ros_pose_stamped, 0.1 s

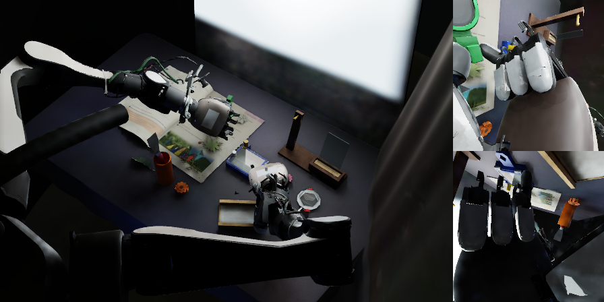R 383 -158 53, -20 31 -93, -84 -54 0, 94, tips 16 130 75, 18 8 85, 9 71 10, 26 66 -2, 39 65 -17. L 536 98 67, 18 10 -98, 22 -97 -6, 13, tips 37 -83 74, 36 -40 78, 25 -66 19, 40 -65 2, 52 -63 -12. Camera -208 -462 1119, 51 36 -79, 58 -82 0
right_pose: {position: {x: 0.3826, y: -0.1579, z: 0.0535}, orientation: {x: -0.861, y: 0.472, z: 0.167, w: 0.091}}
right_gripper: {position: 0.0940}
right_thumb: {thumb_x: 0.0162, thumb_y: 0.1298, thumb_z: 0.0748}
right_index: {index_x: 0.0179, index_y: 0.0079, index_z: 0.0849}
right_middle: {middle_x: 0.0092, middle_y: 0.0710, middle_z: 0.0099}
right_ring: {ring_x: 0.0257, ring_y: 0.0656, ring_z: -0.0022}
right_little: {little_x: 0.0390, little_y: 0.0654, little_z: -0.0172}
left_pose: {position: {x: 0.5363, y: 0.0984, z: 0.0665}, orientation: {x: -0.989, y: -0.107, z: -0.095, w: 0.039}}
left_gripper: {position: 0.0131}
left_thumb: {thumb_x: 0.0369, thumb_y: -0.0831, thumb_z: 0.0738}
left_index: {index_x: 0.0357, index_y: -0.0397, index_z: 0.0780}
left_middle: {middle_x: 0.0254, middle_y: -0.0662, middle_z: 0.0188}
left_ring: {ring_x: 0.0395, ring_y: -0.0650, ring_z: 0.0021}
left_little: {little_x: 0.0523, little_y: -0.0628, little_z: -0.0118}

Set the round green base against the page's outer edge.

right_pose: {position: {x: 0.3830, y: -0.1611, z: 0.0519}, orientation: {x: -0.862, y: 0.471, z: 0.164, w: 0.092}}
left_pose: {position: {x: 0.5498, y: 0.0590, z: 0.0671}, orientation: {x: -0.990, y: -0.093, z: -0.098, w: 0.037}}
left_gripper: {position: 0.0000}
